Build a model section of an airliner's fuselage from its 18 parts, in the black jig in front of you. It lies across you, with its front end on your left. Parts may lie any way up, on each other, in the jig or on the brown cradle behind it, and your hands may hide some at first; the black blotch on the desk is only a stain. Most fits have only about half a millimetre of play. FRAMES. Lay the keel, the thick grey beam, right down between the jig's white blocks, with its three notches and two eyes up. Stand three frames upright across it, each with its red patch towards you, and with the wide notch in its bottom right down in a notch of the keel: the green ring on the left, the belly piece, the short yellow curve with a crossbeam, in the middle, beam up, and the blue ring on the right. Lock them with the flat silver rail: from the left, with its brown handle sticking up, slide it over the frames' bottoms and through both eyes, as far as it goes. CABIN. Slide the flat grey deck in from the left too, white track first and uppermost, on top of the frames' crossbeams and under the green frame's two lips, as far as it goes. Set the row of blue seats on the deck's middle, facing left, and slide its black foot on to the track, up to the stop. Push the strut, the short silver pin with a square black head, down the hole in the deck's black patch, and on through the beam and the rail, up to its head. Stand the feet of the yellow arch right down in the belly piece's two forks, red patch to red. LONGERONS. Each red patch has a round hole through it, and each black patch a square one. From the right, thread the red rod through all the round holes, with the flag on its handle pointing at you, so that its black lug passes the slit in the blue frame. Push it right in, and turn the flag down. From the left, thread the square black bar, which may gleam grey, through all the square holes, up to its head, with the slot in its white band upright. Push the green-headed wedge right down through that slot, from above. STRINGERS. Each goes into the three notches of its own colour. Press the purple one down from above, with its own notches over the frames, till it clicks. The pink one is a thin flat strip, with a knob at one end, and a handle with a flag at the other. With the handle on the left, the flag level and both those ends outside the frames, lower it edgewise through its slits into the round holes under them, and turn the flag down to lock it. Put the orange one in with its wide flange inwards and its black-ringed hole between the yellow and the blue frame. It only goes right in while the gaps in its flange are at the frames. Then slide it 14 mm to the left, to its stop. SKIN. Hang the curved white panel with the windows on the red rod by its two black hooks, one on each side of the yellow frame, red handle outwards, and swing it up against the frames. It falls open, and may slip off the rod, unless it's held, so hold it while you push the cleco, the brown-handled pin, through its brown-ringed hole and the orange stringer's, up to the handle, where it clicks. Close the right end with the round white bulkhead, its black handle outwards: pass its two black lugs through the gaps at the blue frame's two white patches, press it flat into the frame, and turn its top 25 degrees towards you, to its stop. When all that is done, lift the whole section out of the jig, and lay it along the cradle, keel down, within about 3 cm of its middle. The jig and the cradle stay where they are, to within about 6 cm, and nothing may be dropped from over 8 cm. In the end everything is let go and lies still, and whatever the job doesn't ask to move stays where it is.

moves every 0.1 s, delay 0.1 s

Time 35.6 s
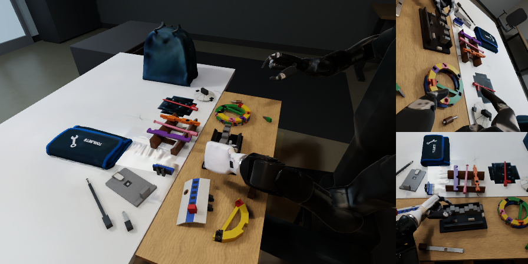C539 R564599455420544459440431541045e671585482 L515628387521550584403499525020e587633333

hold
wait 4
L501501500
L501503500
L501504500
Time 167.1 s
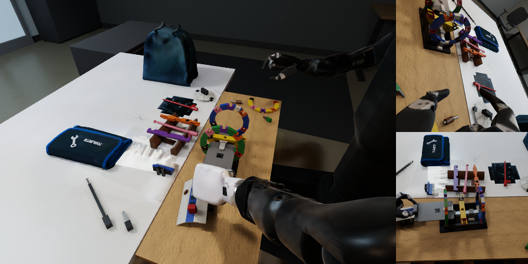C539 R563599455421545459440431541041e673592477 L508621354521563575404500528029e534552268

L503499508
L502500509
L502499509
L502499509
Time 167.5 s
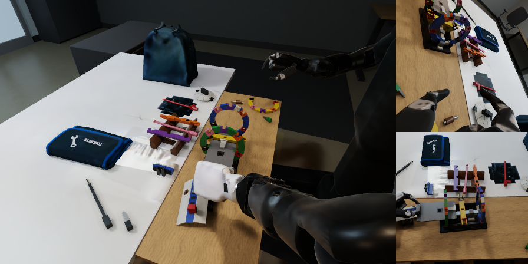C539 R563599455421545459440431541041e673592477 L509621357522563575404500528029e533553270

L502499509
L502499508
L503499509
L503499509
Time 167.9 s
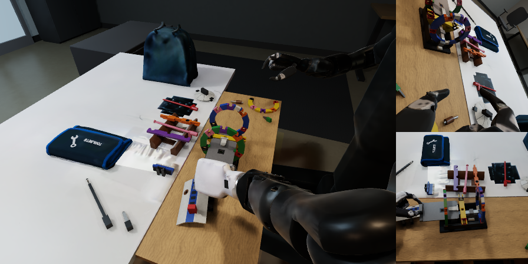C539 R563599455421545459440431541041e673592477 L509621359521563574404500527029e532553271

L503499509
L502499509
L502499509
L502499508
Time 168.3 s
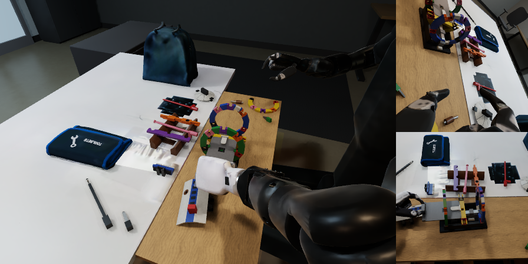C539 R563599455421545459440431541041e673592477 L510621361521563575404500527029e531554273

L503499509
L503499510
L500500500500500500490
L500500500
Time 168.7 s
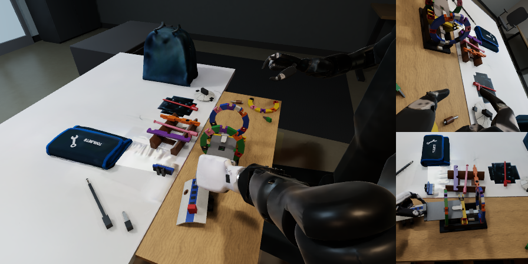C539 R563599455421545459440431541041e673592477 L510621362521563574404501527029e531554274

hold
hold
L501500499
L501500497
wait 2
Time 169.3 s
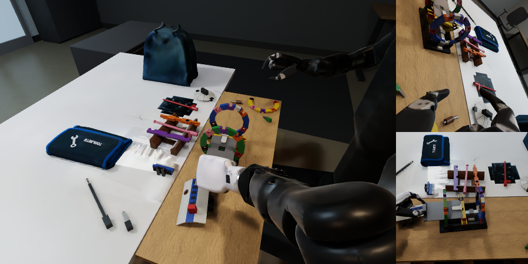C539 R563599455421545459440431541041e673592477 L510621361521564574404500527029e531554274

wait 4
L500499501
L500499501501500499490
L501499504
L501498506
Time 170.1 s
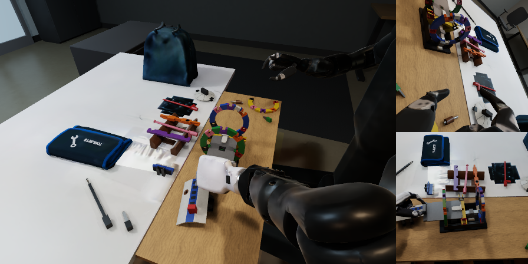C539 R563599455421545459440431541041e673592477 L510621361521563575404500527029e531554274

L501498508
L502498509
L502498511
L502498509
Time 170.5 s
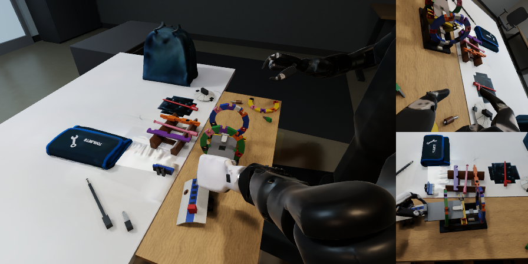C539 R563599455421545459440431541041e673592477 L511621363521563575404501526029e530554274

L502498509
L502498510
L502498509
L502498509
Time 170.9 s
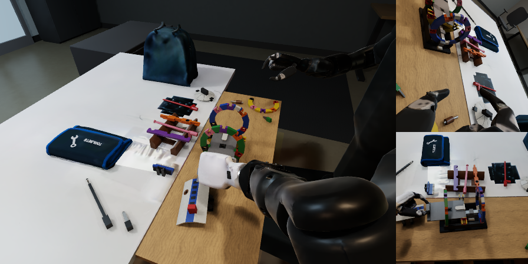C539 R563599455421545459440431541041e673592477 L511621365521563575404501526029e529555276

L502498510
L502498509e495497511
L502498509e495497511
L503498510
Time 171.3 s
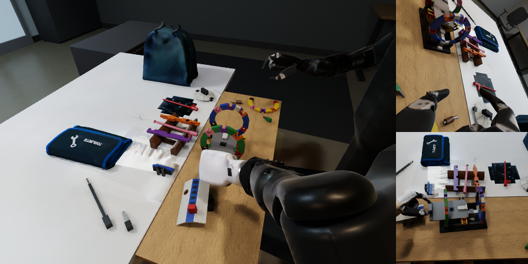C539 R563599455421545459440431541041e673592477 L512621367521563575403501526029e528555279

L502498510
L502498510
L502498510
L502498509
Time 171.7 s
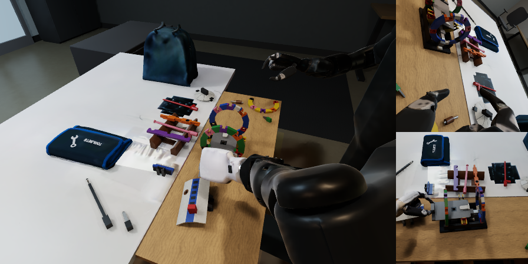C539 R563599455421545459440431541041e673592477 L512621369521563575404501526029e527555281

L503498509
L503498510
L502498509
L502498510
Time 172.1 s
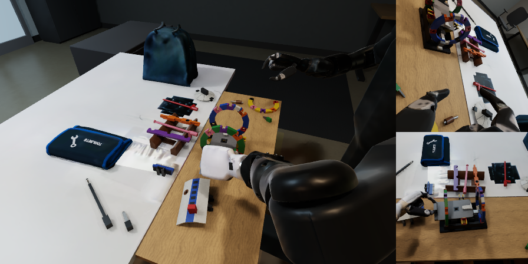C539 R563599455421545459440431541041e673592477 L513621371521563575404501526029e526555283

L503498510
L502498509
L502498509
L503498510
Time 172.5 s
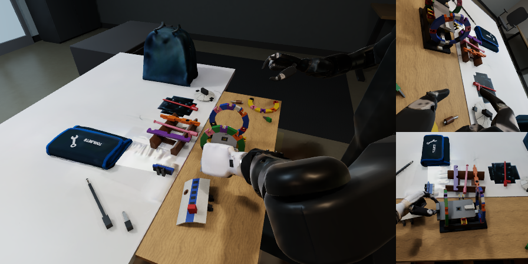C539 R563599455421545459440431541041e673592477 L513621373521563575404501526029e526556285

L503498509
L503498509e496497511
L502498510e496497512
L502498509
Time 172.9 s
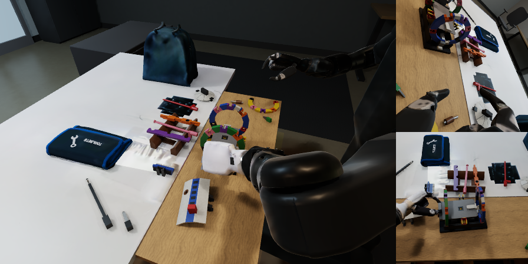C539 R563599455421545459440431541041e673592477 L514621375521563575403501526029e525556287

L500500500500500500490
L500500500
hold
L501500502
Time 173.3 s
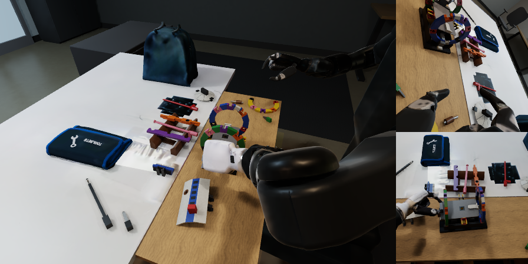C539 R563599455421545459440431541041e673592477 L514621376521563575403501526029e524555288

hold
L500500501500500500530
L500499501500501500530
L500500501500501500522
L500500500500500500506
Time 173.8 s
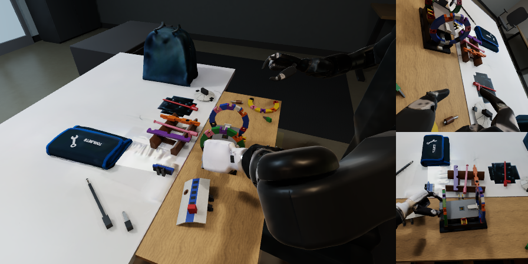C539 R563599455421545459440431541041e673592477 L514621376521563575403501526048e524555288

hold
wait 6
L497492490
L494483480
L491470482502504503528
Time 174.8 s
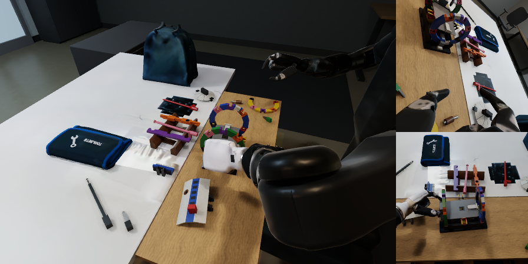C539 R563599455421545459440431541041e673592477 L514618374523562575404502528050e525553286

L490463488504508505528
L493462501506512507515
L493464510507514509500
L495468515507515510500
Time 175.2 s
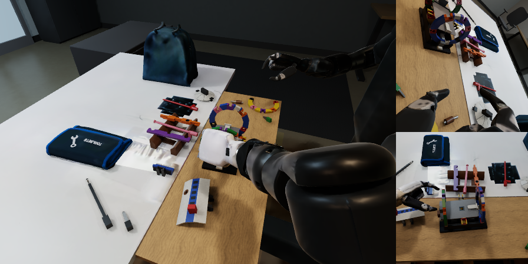C539 R563599455421545459440431541041e673592477 L514607373530560574409495541076e528546280

L496470516506515511500
L496472516506515511500
L496473516506515512500
L496474515505514513500
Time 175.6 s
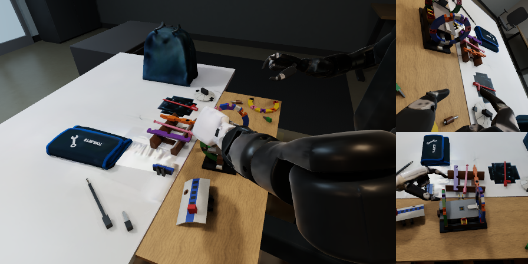C539 R563599455421545459440431541042e673592477 L513595380539558571424476561076e528543281

L496475515504513514500e498503504
L494476515504512515500e498505504
L492476515505511516500
L489483513502509517500
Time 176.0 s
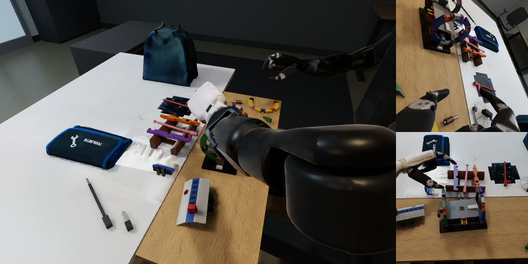C539 R563599455421545459440431541042e673592477 L512585386539563568444458571076e527542283

L487484513501507518500
L481483513501504519500e497503507
L476485512500500520500e497505506
L468493508498494517500
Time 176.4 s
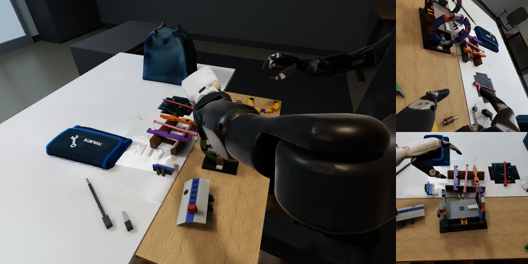C539 R563599455421545459440431541042e673592477 L507580390528570565460446575076e526542286

L464503504495489515500
L464508500494486512500
L466509498494485508500
L478508498496490504500
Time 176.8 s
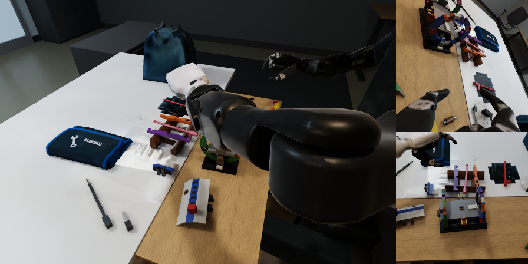C539 R563599455421545459440431541042e673592477 L491582390501579561457445572076e525542289

L480512496495490502500
L475517493494487501500
L481515494495489500500e498506503
L483518493495489498500
